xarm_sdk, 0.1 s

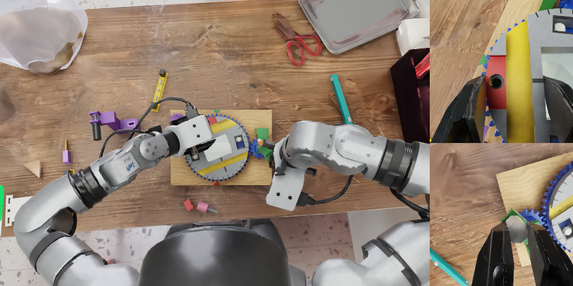R 202 -120 149, 0 6 -100, 31 95 5, 15. L 297 16 100, 40 -68 -61, -92 -32 -24, 48. Camera 106 9 737, 24 -1 -97, -5 -100 0
right.set_servo_cartesian([202.4, -120.3, 149.4, 176.9, -1.0, 162.0])
right.set_gripper_position(162)
left.set_servo_cartesian([297.1, 15.8, 100.5, -158.6, -49.1, -87.1])
left.set_gripper_position(510)

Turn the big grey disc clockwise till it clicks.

right.set_servo_cartesian([201.3, -117.5, 148.4, 176.2, -1.6, 162.5])
right.set_gripper_position(337)
left.set_servo_cartesian([296.6, 14.2, 101.4, -159.0, -49.0, -87.3])
left.set_gripper_position(728)
